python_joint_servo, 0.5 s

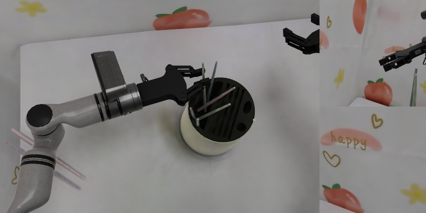R joints 12 115 -43 -114 -131 -92 147, 430 -326 260, 79 21 -58, 27 -96 1, 62. L joints -40 -118 -91 -43 69 -71 93, 378 -99 232, 10 -99 -10, -97 -12 21, 19. Camera 183 34 902, 22 -5 -97, -22 -98 0
right.servo_j([0.214, 2.002, -0.754, -1.996, -2.294, -1.603, 2.574])
right.gripper.move(0.062)
left.servo_j([-0.702, -2.067, -1.582, -0.752, 1.203, -1.234, 1.616])
left.gripper.move(0.019)

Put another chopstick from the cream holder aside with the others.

left.servo_j([-0.710, -2.049, -1.518, -0.743, 1.136, -1.204, 1.632])
left.gripper.move(0.000)
